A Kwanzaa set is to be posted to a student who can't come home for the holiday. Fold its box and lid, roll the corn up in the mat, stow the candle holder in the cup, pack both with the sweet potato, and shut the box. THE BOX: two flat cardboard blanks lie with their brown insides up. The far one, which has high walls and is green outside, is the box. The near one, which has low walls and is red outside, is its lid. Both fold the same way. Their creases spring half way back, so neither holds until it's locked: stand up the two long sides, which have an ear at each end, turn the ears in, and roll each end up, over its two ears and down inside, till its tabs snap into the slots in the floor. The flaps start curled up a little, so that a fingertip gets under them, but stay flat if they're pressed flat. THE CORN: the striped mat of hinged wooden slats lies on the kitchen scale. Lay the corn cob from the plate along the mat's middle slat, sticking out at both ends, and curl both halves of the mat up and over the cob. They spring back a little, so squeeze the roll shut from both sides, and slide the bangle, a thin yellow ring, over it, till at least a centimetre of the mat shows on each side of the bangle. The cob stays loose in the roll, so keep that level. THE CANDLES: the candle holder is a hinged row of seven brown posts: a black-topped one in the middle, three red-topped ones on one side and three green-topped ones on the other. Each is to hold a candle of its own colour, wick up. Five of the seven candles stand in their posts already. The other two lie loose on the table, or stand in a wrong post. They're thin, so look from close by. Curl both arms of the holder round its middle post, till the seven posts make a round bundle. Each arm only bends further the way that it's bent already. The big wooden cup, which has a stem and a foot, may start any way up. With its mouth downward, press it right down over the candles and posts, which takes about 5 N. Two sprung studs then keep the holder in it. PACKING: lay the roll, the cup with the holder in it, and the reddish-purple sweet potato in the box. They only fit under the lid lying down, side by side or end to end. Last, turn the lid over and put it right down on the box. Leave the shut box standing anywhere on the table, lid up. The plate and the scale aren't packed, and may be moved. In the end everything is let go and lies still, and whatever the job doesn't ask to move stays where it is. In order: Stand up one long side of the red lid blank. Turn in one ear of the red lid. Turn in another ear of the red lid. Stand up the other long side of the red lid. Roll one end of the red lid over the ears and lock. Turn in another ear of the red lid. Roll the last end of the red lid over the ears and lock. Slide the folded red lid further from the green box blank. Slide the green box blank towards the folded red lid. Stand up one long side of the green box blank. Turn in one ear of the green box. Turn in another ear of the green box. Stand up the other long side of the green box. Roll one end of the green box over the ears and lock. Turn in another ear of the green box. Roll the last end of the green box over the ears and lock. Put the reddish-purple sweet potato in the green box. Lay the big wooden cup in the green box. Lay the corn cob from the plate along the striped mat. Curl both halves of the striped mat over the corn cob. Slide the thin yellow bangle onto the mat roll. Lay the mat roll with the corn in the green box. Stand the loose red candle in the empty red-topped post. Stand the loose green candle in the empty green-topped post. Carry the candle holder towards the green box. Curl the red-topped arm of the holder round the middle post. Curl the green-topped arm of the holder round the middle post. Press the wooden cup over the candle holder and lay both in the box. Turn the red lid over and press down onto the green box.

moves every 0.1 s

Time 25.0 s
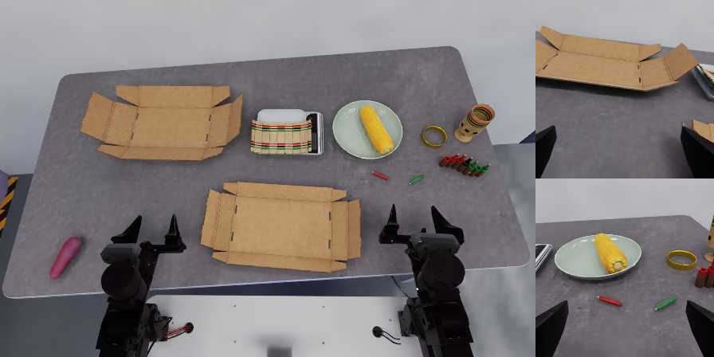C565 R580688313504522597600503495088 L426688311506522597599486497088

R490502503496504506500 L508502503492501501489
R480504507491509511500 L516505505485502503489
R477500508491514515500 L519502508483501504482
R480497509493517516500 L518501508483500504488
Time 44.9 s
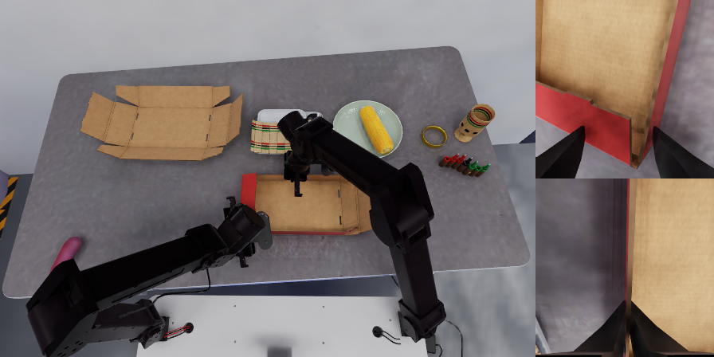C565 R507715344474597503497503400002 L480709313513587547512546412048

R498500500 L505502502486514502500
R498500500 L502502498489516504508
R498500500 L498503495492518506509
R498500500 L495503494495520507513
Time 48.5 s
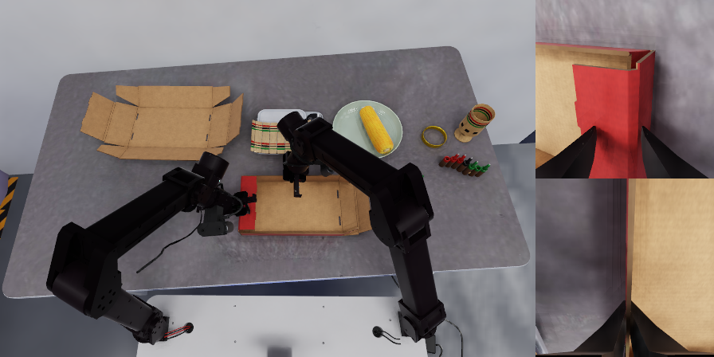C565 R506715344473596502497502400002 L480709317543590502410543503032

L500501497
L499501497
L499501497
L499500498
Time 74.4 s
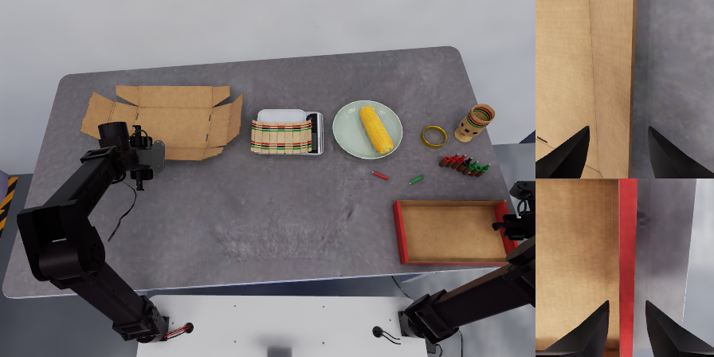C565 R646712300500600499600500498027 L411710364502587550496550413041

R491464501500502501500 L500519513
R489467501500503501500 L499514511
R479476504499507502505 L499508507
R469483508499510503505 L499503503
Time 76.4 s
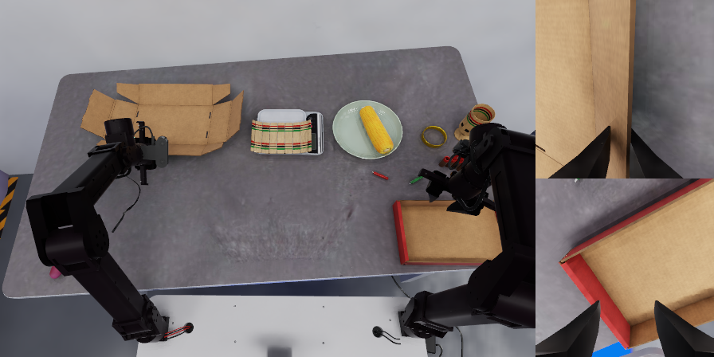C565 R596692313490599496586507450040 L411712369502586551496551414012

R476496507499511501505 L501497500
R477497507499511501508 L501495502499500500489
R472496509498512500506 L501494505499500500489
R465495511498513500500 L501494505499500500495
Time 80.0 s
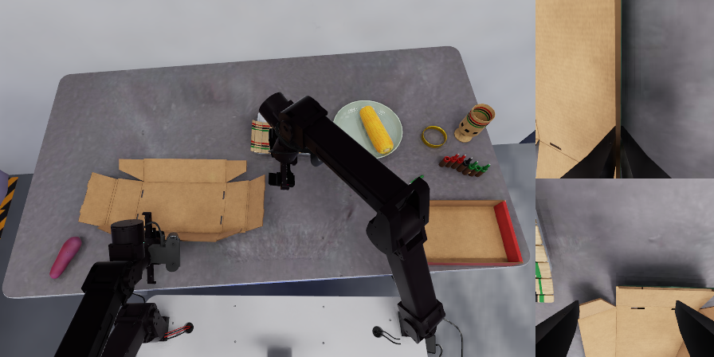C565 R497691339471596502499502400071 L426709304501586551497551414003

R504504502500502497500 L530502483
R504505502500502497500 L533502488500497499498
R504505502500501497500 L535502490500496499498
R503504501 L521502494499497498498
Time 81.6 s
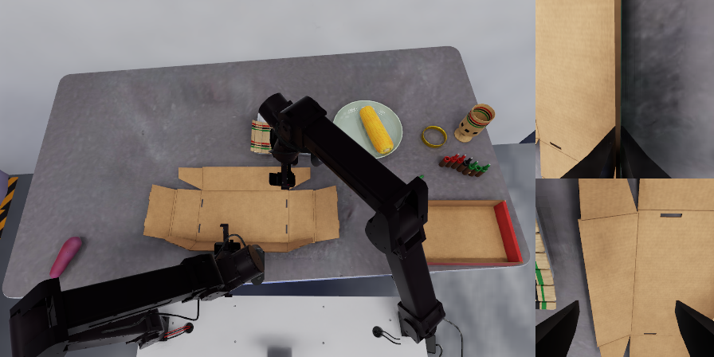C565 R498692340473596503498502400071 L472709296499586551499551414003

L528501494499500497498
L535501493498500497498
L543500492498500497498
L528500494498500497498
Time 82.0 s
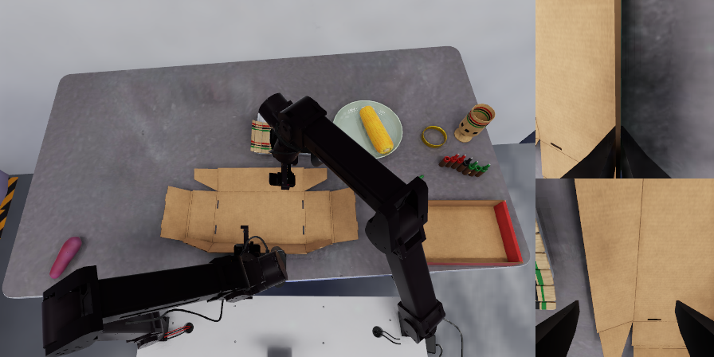C565 R498692340473596503498502400071 L484709295499586552499552414003

L527500494498500497498
L532501493498500497498
L537500493498501497498
L528501494498501497498
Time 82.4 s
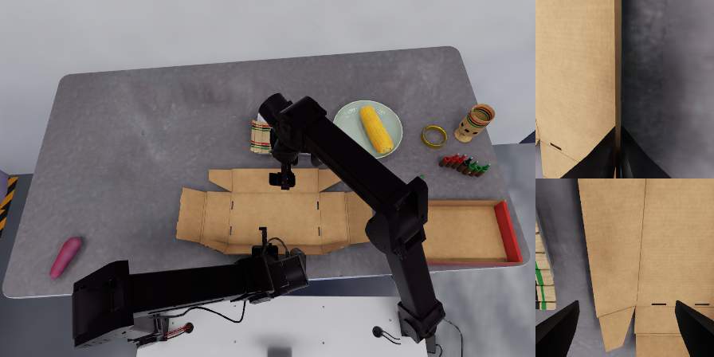C565 R498692340473596503498502400071 L493709295499586552499552414003

L515501496498500498518
L507501497498500498518
L504499498499500498513
L503497501
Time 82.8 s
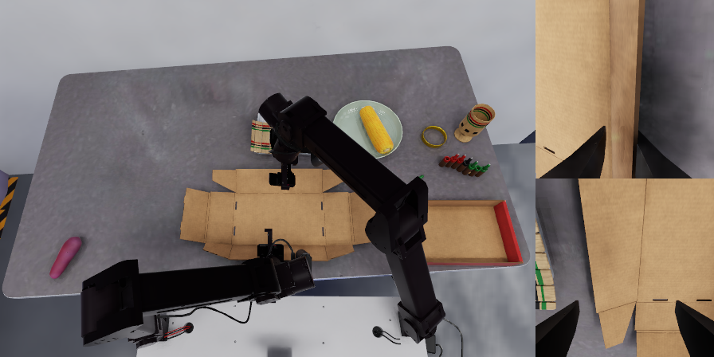C565 R498692340473596503498502400071 L497710293499587549499549413019

L503497501
L503497501
L503498501
L502498501500500499520
L502498501500500499520
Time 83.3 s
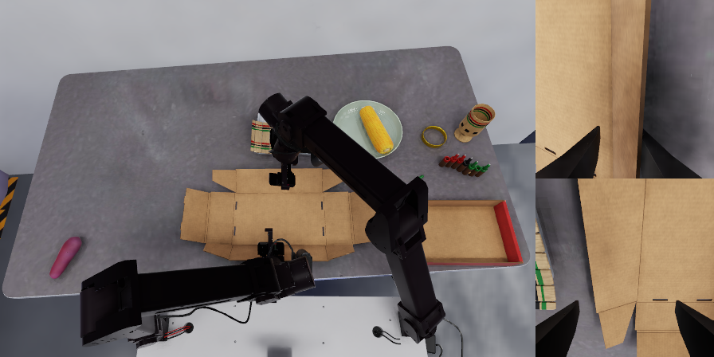C565 R499692340473596503498502400071 L497710293500587550500550413032

L501492496500500499513
L499488493
L498487492
L497490493
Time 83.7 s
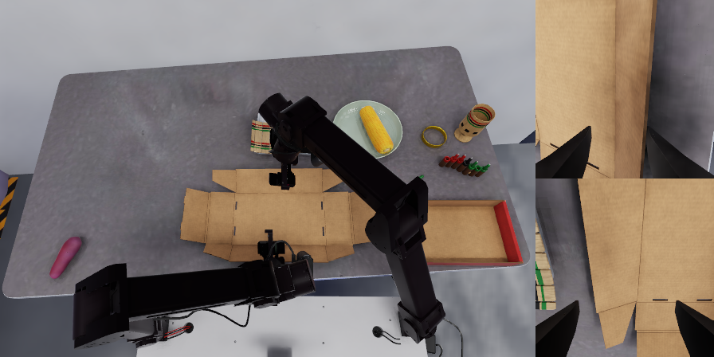C565 R499692340473596503498502400071 L498706291502587550500550413039

L497492494
L497492496
L497493497
L497493497
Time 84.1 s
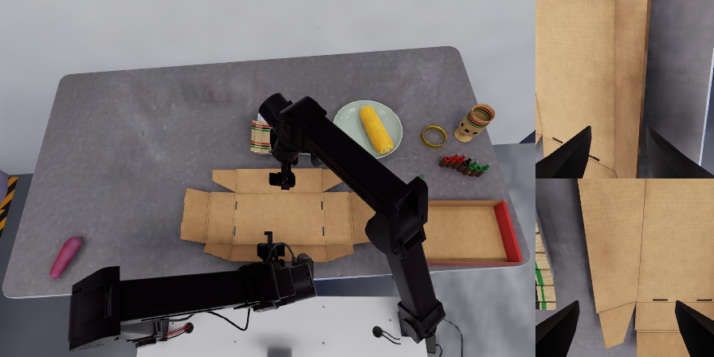C565 R499692340473596503498502400071 L498703290502587549500549413039

L497493496
L497495497
L497498499
L498499501
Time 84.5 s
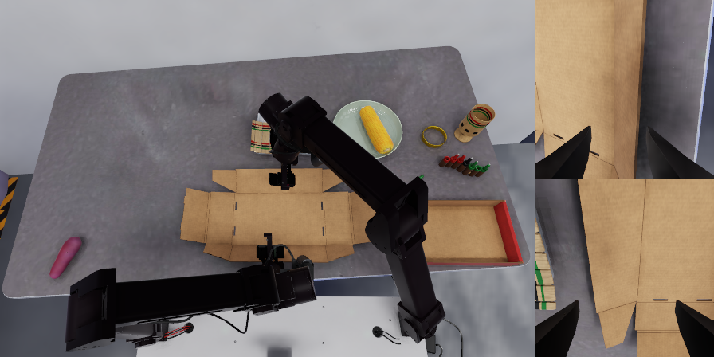C565 R499692340473596503498502400071 L498701288502587549500549413039

L498499501
L498499501
hold
hold
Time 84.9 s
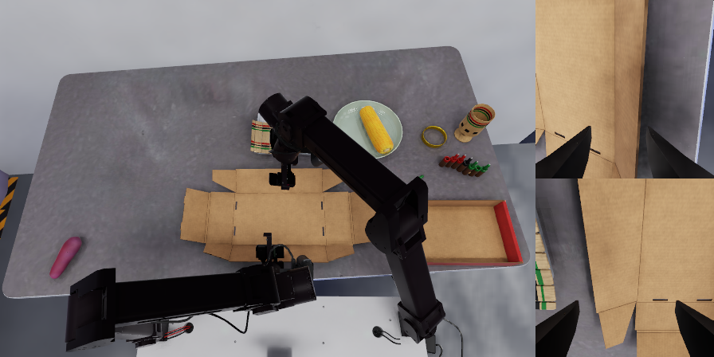C565 R499692340473596503498502400071 L497701288501587550500550413039

hold
hold
R498515503500500500510 L496495506499495498485
R496530505500500500510 L492489511498490496485
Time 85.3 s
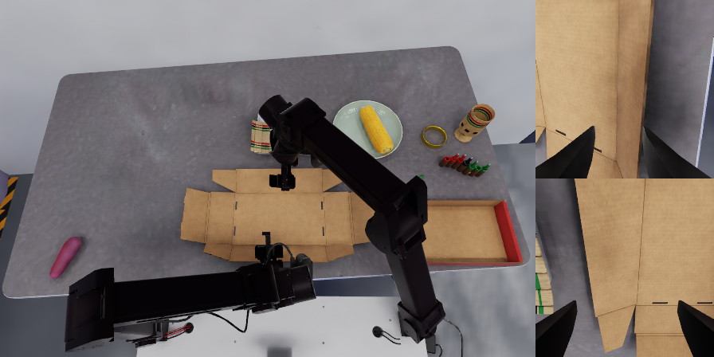C565 R499693340474596502498502400075 L497701289501587550502550413034

R494538507500500501507 L490486514497487495490
R495525507 L494492507498492497500
R495524506501500501507 L492493508497491496486
R494530506501499501506 L490491512497488495487
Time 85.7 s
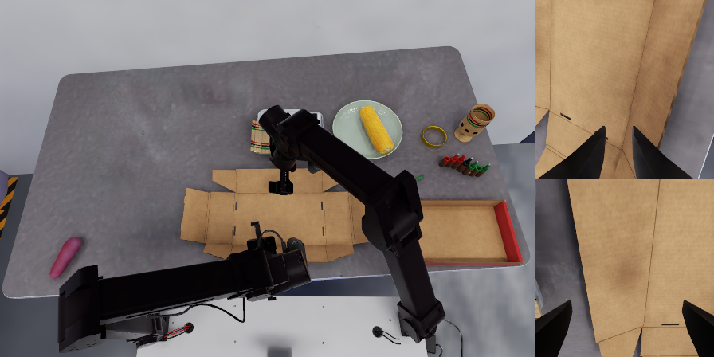C565 R497706341474596502497502400083 L493696294499588548518547414016

R494533504 L490490513497487494492
R495532503 L489492514497485494495
R496531503 L487493517496483493495
R497522502 L485494520496480492500
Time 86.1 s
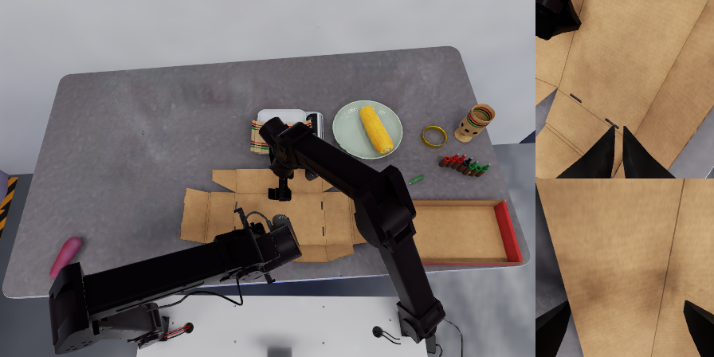C565 R497718342474597502497501400084 L487692301496589545540543419006

R498509502 L486496520496480491500
R497500502501499501486 L486498519495480491495
R498500501501499501486 L486499520496481491495
R498500500501499501475 L486500520496481491500
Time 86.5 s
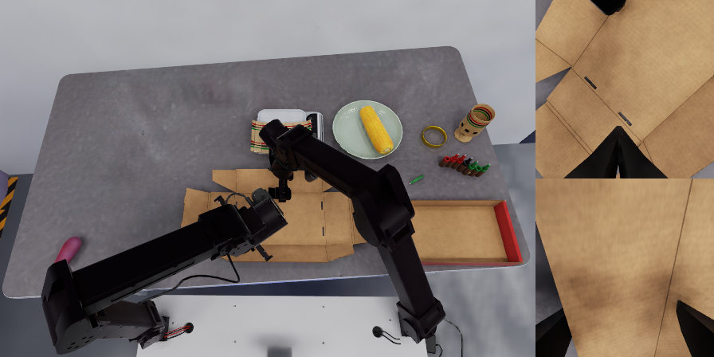C565 R497719342474596502497501400073 L481691308495591541561535429000

R498500500501499501482 L487500520496480490500
R499501499500499500474 L489500521496480490500
R500502498500499500481 L489500521497480490500
R500503497500499499479 L488501521497480490500
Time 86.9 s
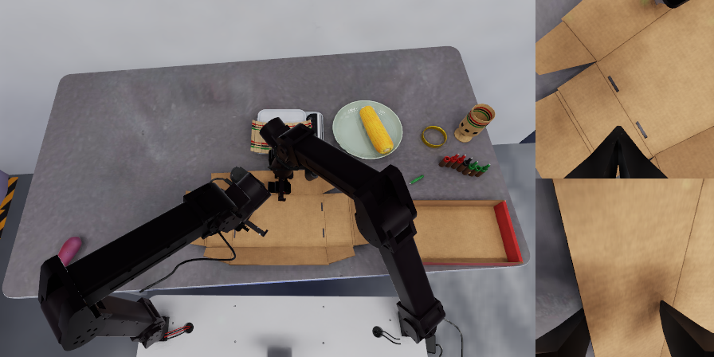C565 R496717343472596504497503400048 L474691316495593535581525447000

R500505496499499499485 L488500521497480490500
R500504497499499498481 L488500522497481490500
R501504497499499498484 L489500522496481490500
R501504497499499498479 L488501522496480490500
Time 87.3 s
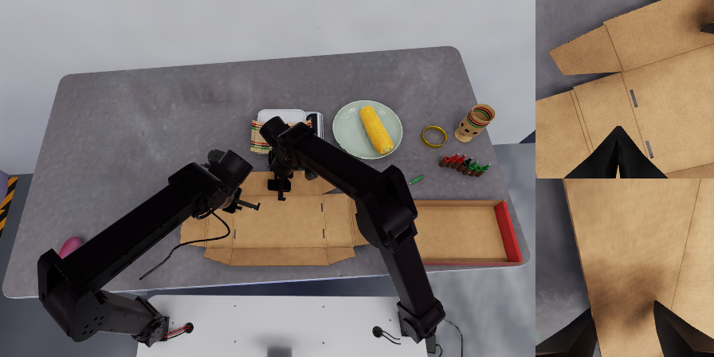C565 R496716343472596503496502400039 L468692323497595531594513470000

R501504497499499498481 L488501521496480491500
R501502497500499498474 L487501521497481491500
R501501497500499498476 L487500521497481491500
R501500497500499498473 L493500513498488494500
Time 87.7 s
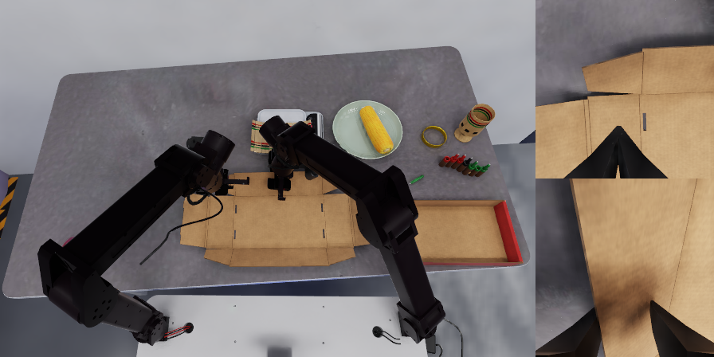C565 R496715342472596503496502400034 L461692331500596527600502495000

R501498498500499498474 L499501504499495497500
R501497498500499499474 L502501499
R501495498500499499476 L502501499
R501494498501499498473
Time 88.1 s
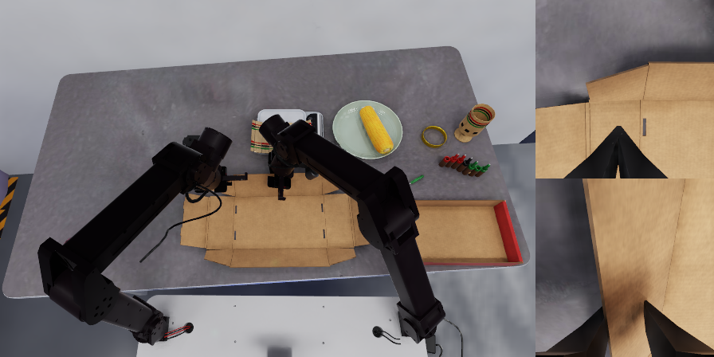C565 R496713341472596501497500400023 L461692332501596527600499500000

R501493499501499498476
R501492500502499498479
R502491501502500499482
R502491503503500499485
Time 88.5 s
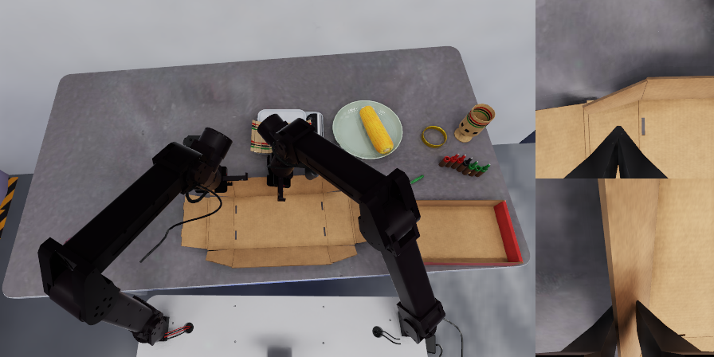C565 R496710339472596500498499400012 L461692332501596527600499500000

R502491505503500499488
R508492513503501498492
R513492518503501499500
R511495514
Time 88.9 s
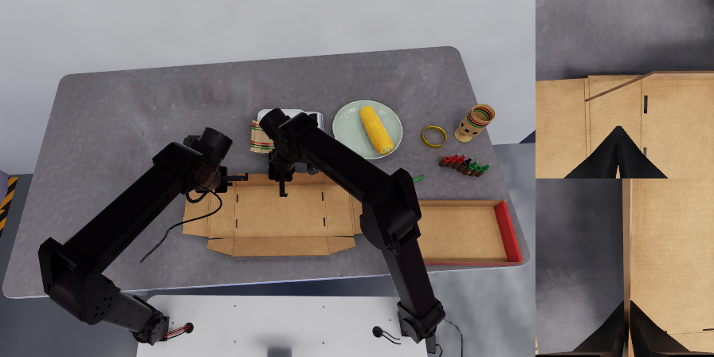C565 R498708342472596501498501400003 L461692332501596527600499500000

R510498513
R508498512
R510498513
R510498512
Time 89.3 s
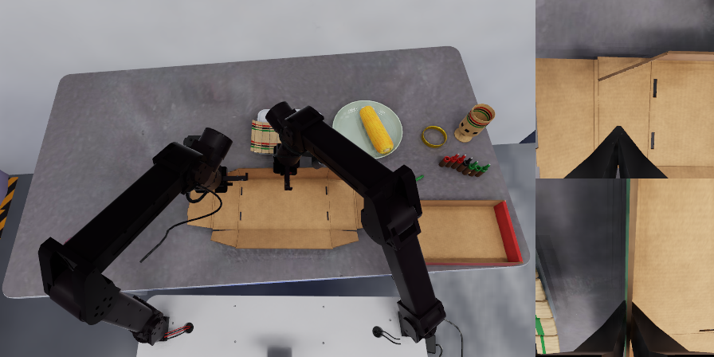C565 R500707346472596502498501400002 L461692332501596527600499500000

R508498510
R507498509
R505501505
R503504502
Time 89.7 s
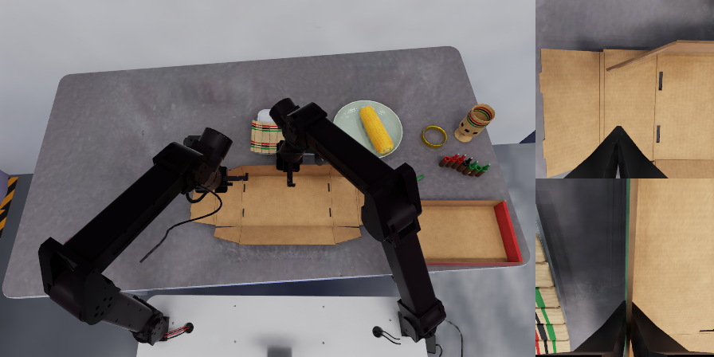C565 R502708348472596502498501400002 L461692332501596527600499500000

R502504501
R502501501
R502499501
R502498502
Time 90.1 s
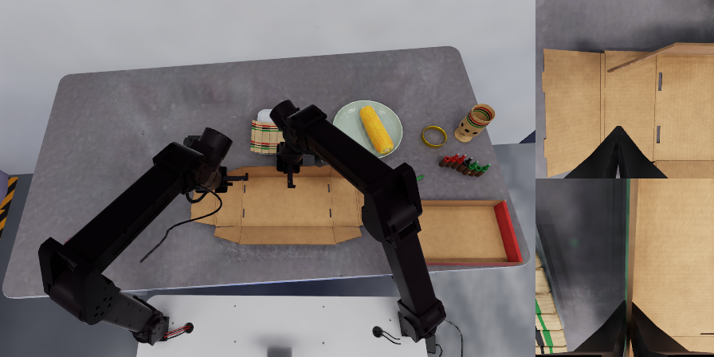C565 R502709348472596502498501400002 L461692332501596527600499500000

R501498502
R502498502
R502499502
R502499501
R501499501
R501499501
R501499501
R501499501
R501499501
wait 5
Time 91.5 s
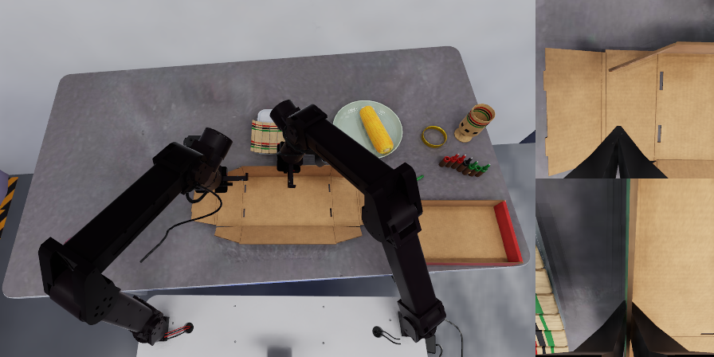C565 R502709348473596502498502400002 L461692332501596527600499500000

hold
R500501501 L502504514498500500500
R500502500 L505509528496500500500
R500502500 L506511536495500500500
R500503500 L503507523497500500500
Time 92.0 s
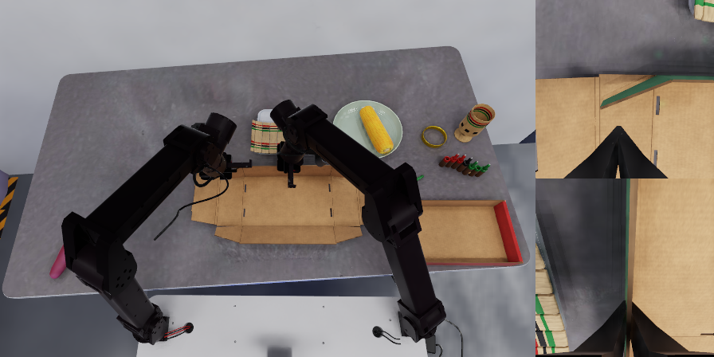C565 R502709348473596502498502400002 L463695341501597523600499500000

R500502500 L503510521497501500500
R500502500 L505513527496501501500
R500502500 L505516528496500501500
R500502500 L502520511497500501500
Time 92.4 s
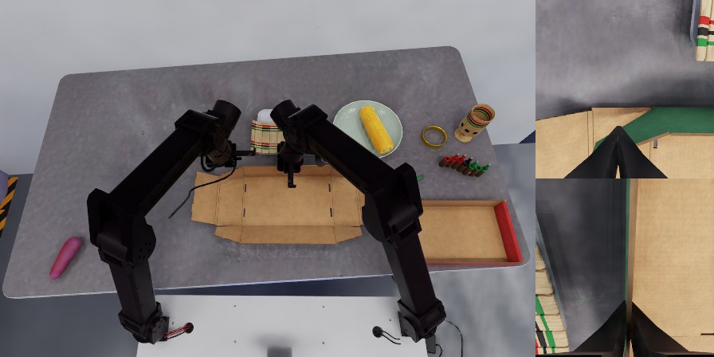C565 R503709348473596503498502400002 L464701351501598518600499500000

R500502500 L502523497
R500502499 L503517485
L504507477
L509498476
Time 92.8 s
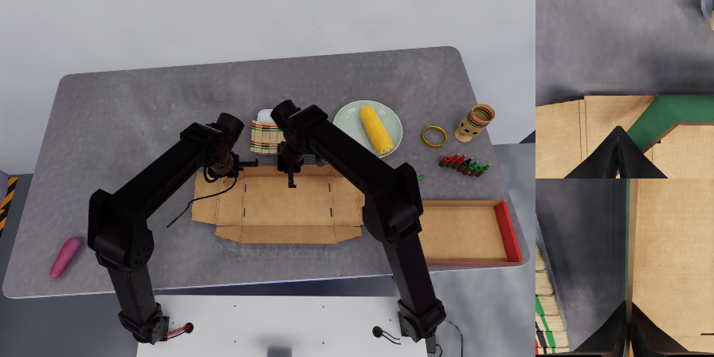C565 R503709348473596503498502400002 L465706345501598518600500499000

L513499478
L507491475502499499500
L498481472505499499500
L492480470508501499500
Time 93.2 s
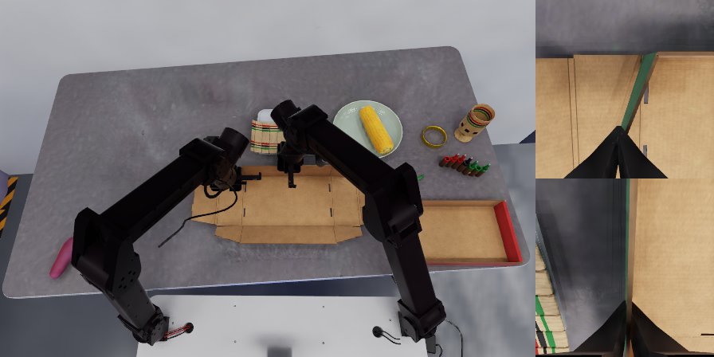C565 R503709348473596503498502400002 L468703336502598520600499498000

L491486469510504499500
L491491471509505499500
L492493472510507499500
L492496469510508499500
